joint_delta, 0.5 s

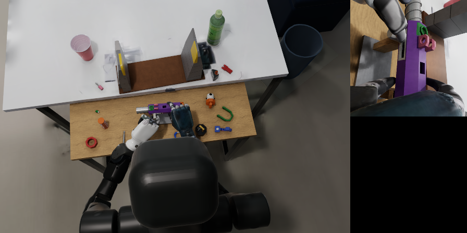R joints -7 5 21 -2 -83 10 -7, 441 -17 62, 61 55 -57, 67 3 75, 41, tips -20 92 158, -25 153 172, -25 101 110, -42 106 103, -57 111 98. L joints -10 16 -26 1 130 7 31, 418 44 62, 86 -33 -40, -2 -78 62, 14, tips 7 97 163, 3 128 176, 26 102 112, 42 102 104, 58 110 101. Camera 7 -12 1219, 32 -2 -95, -11 -99 -1

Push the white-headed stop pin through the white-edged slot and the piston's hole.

R497498499504504498499513t500500500i500504500 L500502502493501490490514t500500500i500504502
